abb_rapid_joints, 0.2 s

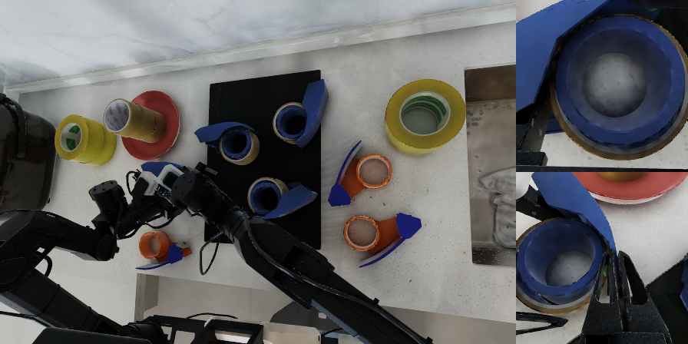R joints 56 150 -103 -34 -11 -13, 375 214 72, 56 70 -44, 78 -63 0, 3. L joints 0 111 -21 -55 -24 29, 342 260 30, 53 -42 -74, -61 -80 2, 92. Camera 277 -211 719, 12 34 -93, -3 -94 -34
T_ROB_R: MoveAbsJ [55.5,149.6,-103.4,-33.6,-10.9,-12.9], vmax, fine, tool0;
T_ROB_R: g_MoveTo 2.6;
T_ROB_L: MoveAbsJ [0.4,110.8,-21.1,-55.1,-24.0,28.8], vmax, fine, tool0;
T_ROB_L: g_MoveTo 91.9;

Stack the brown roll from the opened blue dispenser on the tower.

T_ROB_R: g_MoveTo 0.0;
T_ROB_L: MoveAbsJ [1.2,110.6,-21.2,-54.3,-25.8,31.0], vmax, fine, tool0;
T_ROB_L: g_MoveTo 51.5;
